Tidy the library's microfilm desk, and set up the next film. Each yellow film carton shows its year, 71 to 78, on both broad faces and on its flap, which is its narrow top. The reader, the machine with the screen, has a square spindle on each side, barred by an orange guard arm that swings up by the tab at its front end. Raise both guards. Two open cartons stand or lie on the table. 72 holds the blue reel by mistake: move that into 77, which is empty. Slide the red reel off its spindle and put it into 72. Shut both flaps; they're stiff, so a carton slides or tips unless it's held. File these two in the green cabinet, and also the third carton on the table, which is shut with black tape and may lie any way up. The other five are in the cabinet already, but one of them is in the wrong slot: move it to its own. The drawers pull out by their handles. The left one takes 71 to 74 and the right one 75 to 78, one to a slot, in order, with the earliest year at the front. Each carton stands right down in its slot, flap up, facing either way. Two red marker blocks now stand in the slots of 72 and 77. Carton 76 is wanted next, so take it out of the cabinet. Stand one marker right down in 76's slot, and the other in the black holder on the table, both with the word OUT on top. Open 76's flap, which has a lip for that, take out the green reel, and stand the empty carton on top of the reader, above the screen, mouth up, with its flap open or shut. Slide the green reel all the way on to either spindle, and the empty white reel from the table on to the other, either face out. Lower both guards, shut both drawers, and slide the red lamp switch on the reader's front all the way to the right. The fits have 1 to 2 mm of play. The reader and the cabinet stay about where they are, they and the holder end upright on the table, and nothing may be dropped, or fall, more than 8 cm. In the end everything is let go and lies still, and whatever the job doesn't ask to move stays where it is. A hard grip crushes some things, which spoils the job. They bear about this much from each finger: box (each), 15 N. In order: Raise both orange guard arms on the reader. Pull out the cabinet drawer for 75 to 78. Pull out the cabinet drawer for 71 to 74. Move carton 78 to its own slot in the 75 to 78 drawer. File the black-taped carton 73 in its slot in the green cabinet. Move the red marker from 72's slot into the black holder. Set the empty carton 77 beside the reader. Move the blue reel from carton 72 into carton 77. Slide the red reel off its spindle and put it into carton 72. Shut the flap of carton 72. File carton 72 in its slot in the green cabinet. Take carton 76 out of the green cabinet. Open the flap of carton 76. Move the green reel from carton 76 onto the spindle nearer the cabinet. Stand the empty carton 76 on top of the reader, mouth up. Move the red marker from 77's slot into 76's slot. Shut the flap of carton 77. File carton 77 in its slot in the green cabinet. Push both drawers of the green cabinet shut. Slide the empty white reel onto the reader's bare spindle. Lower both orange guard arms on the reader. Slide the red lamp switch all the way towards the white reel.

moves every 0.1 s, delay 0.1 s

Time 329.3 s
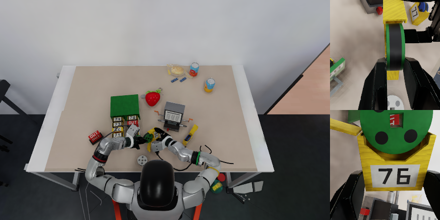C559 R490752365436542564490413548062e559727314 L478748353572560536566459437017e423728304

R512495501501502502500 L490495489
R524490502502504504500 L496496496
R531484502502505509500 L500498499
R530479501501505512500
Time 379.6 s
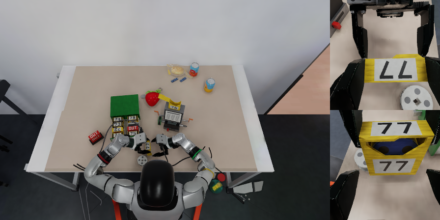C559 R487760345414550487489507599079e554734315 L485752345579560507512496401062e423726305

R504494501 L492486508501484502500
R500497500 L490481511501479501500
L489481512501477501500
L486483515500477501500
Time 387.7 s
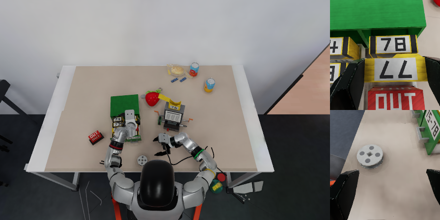C559 R489759345414549487489506599079e556733314 L457757387492570571599501510062e441734319

L499513501
L500508501500500500514
L499504500500500500511
L500499501500499500506
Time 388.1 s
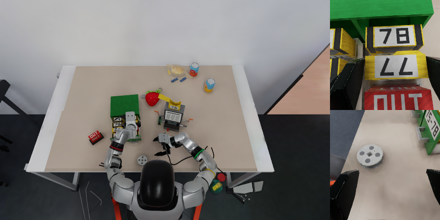C559 R489759345414549487489506599079e556733314 L457761386492571570600502509069e440735318

L500498502
L500498502
L500496502
L500486502
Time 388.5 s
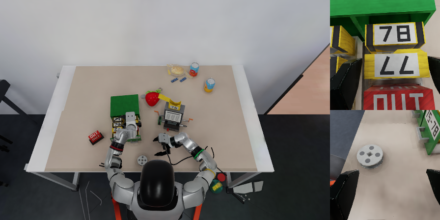C559 R489759345414549487489506599079e556733314 L457762386492572569599502510073e441735318

L501477502
L503475495508499497500
L504479488514497496500
L503482477521497497495
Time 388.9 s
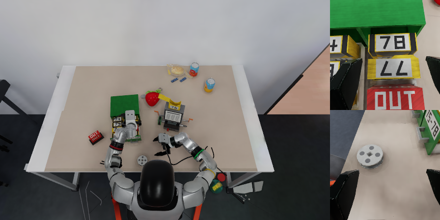C559 R489759345414549487489506599079e556733314 L457756386491568573599501511073e440735317

L501480470524497498495
L497483467521498501494
L492483470518498503494
L491488472514499505494
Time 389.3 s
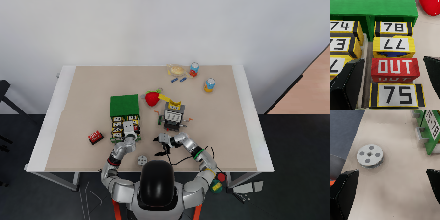C559 R489759345414549487489506599079e556733314 L457753375491551585599496513066e435744304

L491492471512499505494
L491498472510500505494
L490503473507501505494
L489506476506501504494
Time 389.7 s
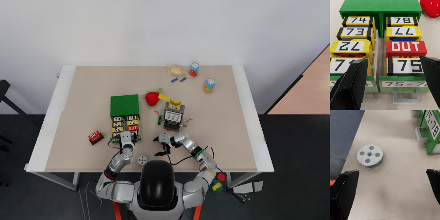C559 R489759345414549487489506599079e556733314 L453753364488540591599499513058e431747291

L491506479505501504494
L492504484504500503494
L495505490502501502494
L498510494500501500494
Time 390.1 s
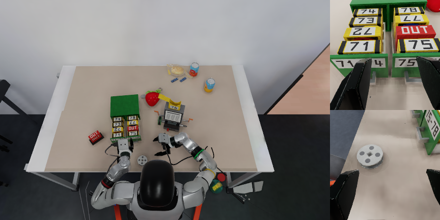C559 R489759345414549487489506599079e556733314 L450755358488536593599502512050e429746280

L498512495499500500494
L498511496499500500494
L498511496498500500494
L498511495498500499494
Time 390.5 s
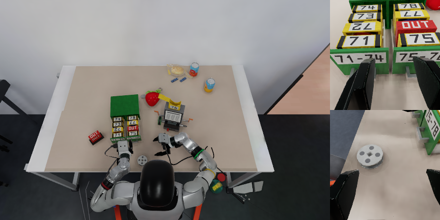C559 R489759345414549487489506599079e556733314 L450757357489535593599501511042e429746277

L498513495498500499494
L498513495498500499494
L498512495498500500494e497496495
L498509495498499500494e496496497
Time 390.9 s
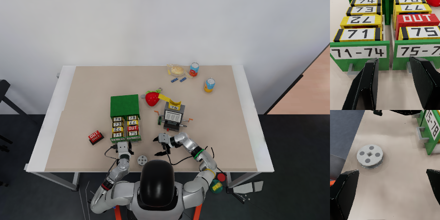C559 R489759345414549487489506599079e556733314 L450760356490536593599500510034e429746276

L499507496498499500494
L499505496498499500495
L499505496
L499504497
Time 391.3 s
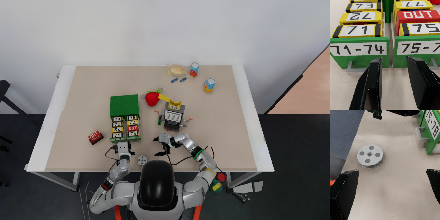C559 R489759345414549487489506599079e556733314 L450761356490536593599500511027e428745275

L499504497
L499504497
L499503498
hold
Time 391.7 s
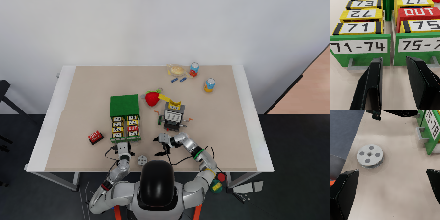C559 R489759345414549487489506599079e556733314 L449762355490537592599500511027e428745275

hold
hold
L499500507
L498500514
L498500520
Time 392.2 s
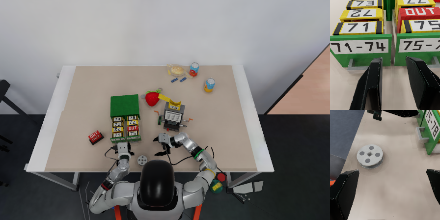C559 R489759345414549487489506599079e556733314 L449762357490537592599501511027e428745276

L497502520
L497502524
L496501528
L495500534
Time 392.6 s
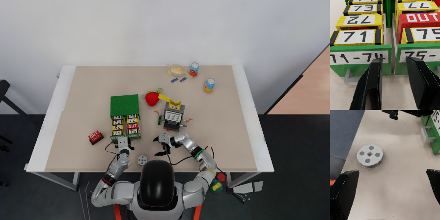C559 R489759345414549487489506599079e556733314 L448762364489537592599501511027e429746284

L494500537
L494501539
L494500538
L495500525
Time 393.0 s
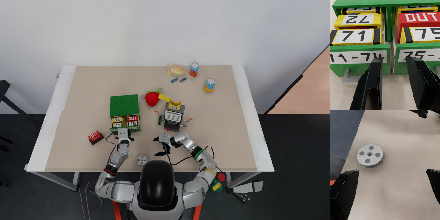C559 R489759345414549487489506599079e556733314 L448762377490538592599500511027e431746294

L495500522
L496498522
L496495524
L497495518
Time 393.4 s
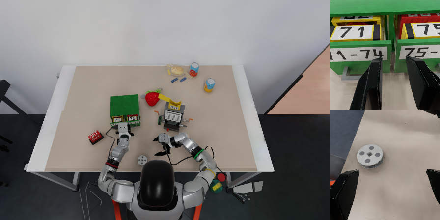C559 R489759345414549487489506599079e556733314 L446763385490539591599501511027e434745301

L497495515
L498494514
L498493514
L499493513
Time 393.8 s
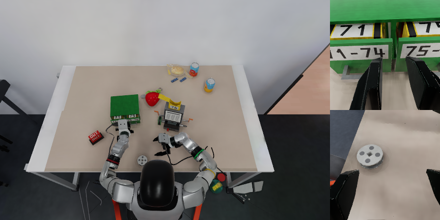C559 R489759345414549487489506599079e556733314 L446764389490540591599501511027e435744304

L499492513
L499492513
L500492513
L500492510
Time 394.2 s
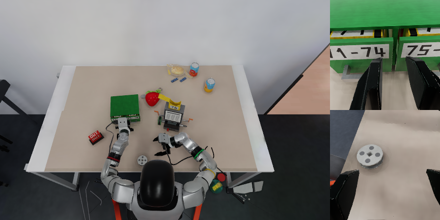C559 R489759345414549487489506599079e556733314 L445764392490540591599501511027e436743307

L501491507
L501491505
L502490505
L502490505
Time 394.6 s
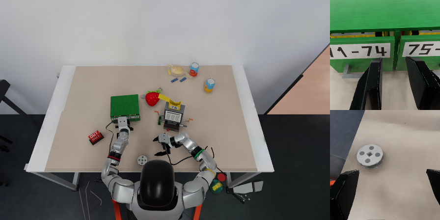C559 R489759345414549487489506599079e556733314 L445765393489540591599501511026e437743308

L502490505
L502491504
L501493503
L501496502
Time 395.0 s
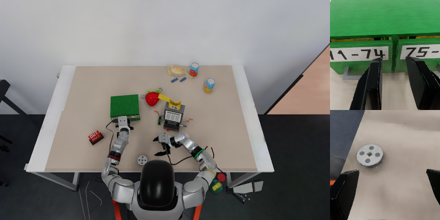C559 R489759345414549487489506599079e556733314 L445763394490539591599501511026e437743308

L500497502
L500497501
R493507493501494499500 L502494492
R487513487502488499500 L503490483
R484518483503484498495 L503494484
R486519484503485497495 L502502490
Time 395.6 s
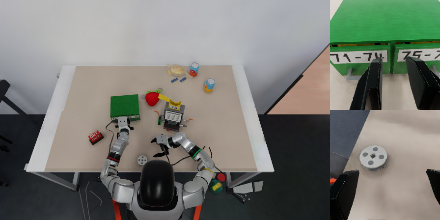C559 R485760342415549481481505598078e553734315 L446760392490536593599501511026e436743306

R489517486503487497500 L500504496
R493512490502491498500 L498506496497499500500
R495510491502492498500 L498507497497499500500
R495508492501493499500 L498507497
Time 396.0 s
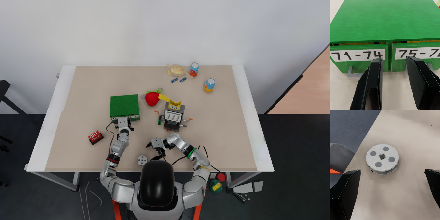C559 R481765338419551470467503594075e548735317 L446759391490536593599501511026e435743305

R494508492501493499500 L498505497
R495508493501494499500 L499505498
R495507493501494498500 L499503499
R495507493501494498500
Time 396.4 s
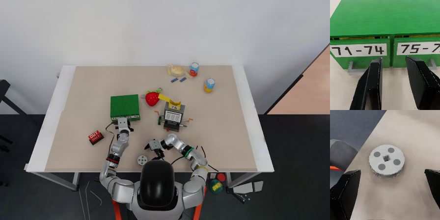C559 R479767336422552465460502592075e545736318 L446760390490538592599501511026e435743305

R495507493501494499500
R497506495501496499500
R499504497
R500502497
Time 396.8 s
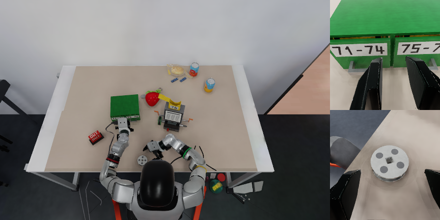C559 R478768335424553462456501590075e543736318 L446760390489538592599501511026e435743305

R499501497
R499501497
R499501498
R499501498
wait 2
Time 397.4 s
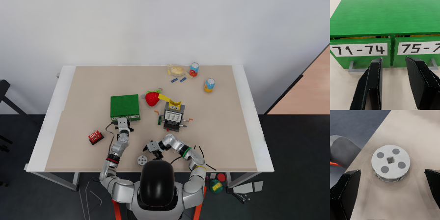C559 R478769335425554462455501589075e543736318 L446760390489538592599501511026e435743305

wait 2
R496504497
R492508495
R493507496
R495509496
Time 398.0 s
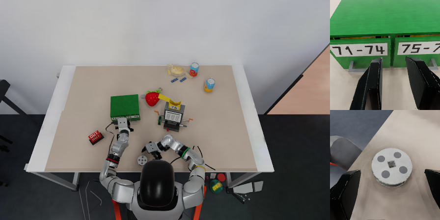C559 R476770333425554461454501589075e542736318 L446760390489538592599501511026e435743305

R495509496
R494510496
R496507497
R498507498
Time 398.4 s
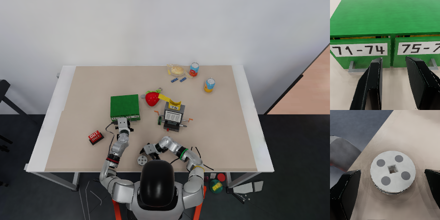C559 R473772332425554461454501589075e540738318 L446760390489538592599501511026e435743305

R497507497
R496508496
R495508496
R497506497
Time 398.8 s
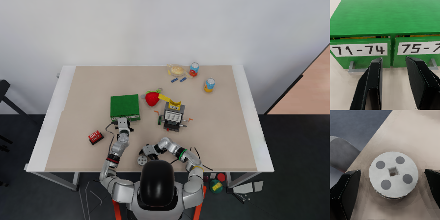C559 R472773331425554461454501589075e539738318 L446760390489538592599501511026e435743305

R499505499
R500503499
R501503499499501500495
R501502499499501500495
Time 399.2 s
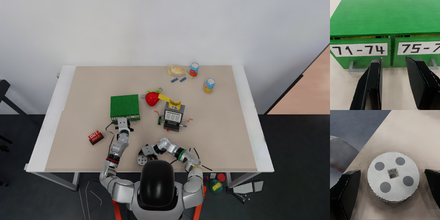C559 R471774331425554462454501589074e538739318 L446760390489538592599501511026e435743305

R500502498499500500494
R500501498499500500494
R501501499499500500494
R500501499499500500494
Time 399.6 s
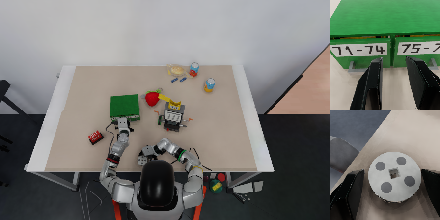C559 R471775331425554461455501589066e538739317 L446760390489538592599501511026e435743305

R500500500500500500494
R500500501500500500494
R500500500500500500494
R500500500500500500494
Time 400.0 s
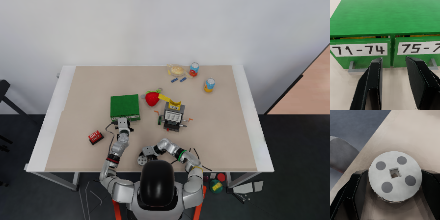C559 R471775331425554461455501589058e538739317 L446760390489538592599501511026e435743305

R500499500500500500494
hold
hold
hold
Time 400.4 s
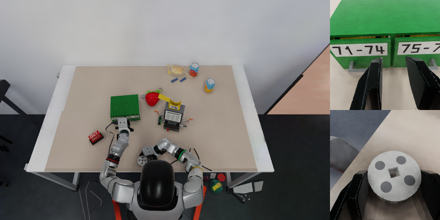C559 R471775331425554461455501589055e538739317 L446760390489538592599501511026e435743305

R499499500500500500507
hold
hold
hold
R501489501500501501500
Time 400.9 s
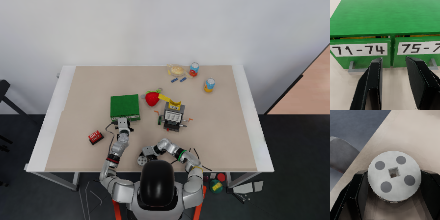C559 R471775331425554461455502589055e539739317 L446760390489538592599501511026e435743305

R502478502499502501500
R507475508496509504500
R511477514493515507500
R516481518491519510500
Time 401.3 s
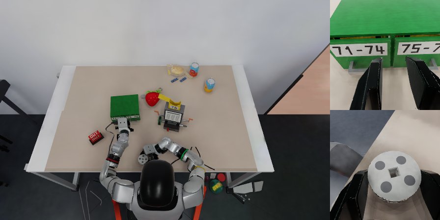C559 R473769332422552464460503592055e543738317 L446760390489538592599501511026e435743305

R518482518490519511500
R522482519489518512500
R525481520489518513500
R528482521488517513500
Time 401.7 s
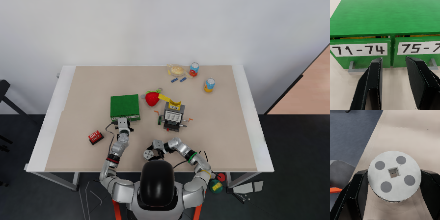C559 R481765337410538478481512597055e551739312 L446760390489538592599501511026e435743305

R530482521488517513500
R533483521487516513500
R536485521486516513500
R537485521485515513500
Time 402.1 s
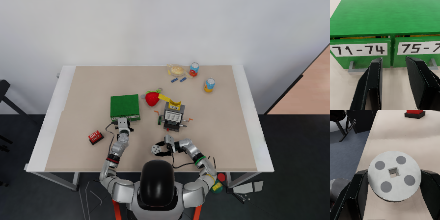C559 R492760343403522492497525597055e557740307 L446760390489538592599501511026e435743305

R539486521484514512500
R527492515489510508500
R528493514489510508500
R532493515486511509500
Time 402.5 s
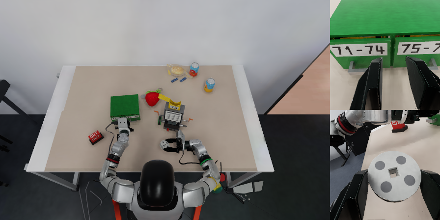C559 R502756348400508503506540591055e560739304 L446760390489538592599501511026e435743305

R540493518483513510500
R541493518482513510500
R541495517481513509500
R540496517480513509500
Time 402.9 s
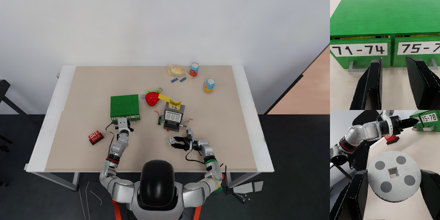C559 R514753353401498516512558581055e562738303 L446760390489538592599501511026e435743305

R539496516480514509500
R537496516481514509500
R535496515482514508500
R533498515481514507500
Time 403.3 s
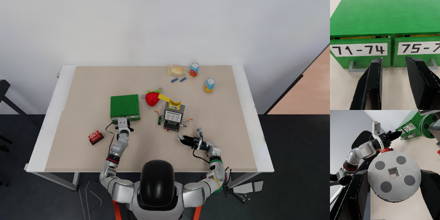C559 R526752358405492532515576563055e564736303 L446760390489538592599501511026e435743305

R531499515481515507500
R529501515481515507500
R527501514482515506500
R526502513482516506500
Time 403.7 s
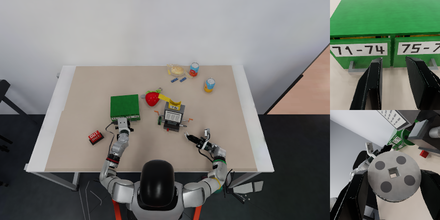C559 R535753362413493548516589542055e565735302 L446760390489538592599501511026e435743305

R522502512482517506500
R520504510482517506500
R515503510483516506500
R513502510485517506500
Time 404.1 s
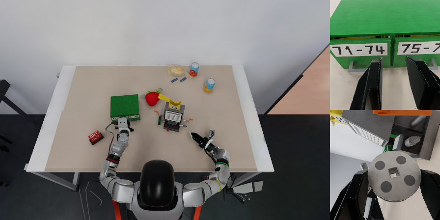C559 R542755365424500565515597518055e566736299 L446760390489538592599501511026e435743305

R511502510485518506500
R507501509486518506500e486529482
R506499510487519505500e471537486
R509500509488520504500
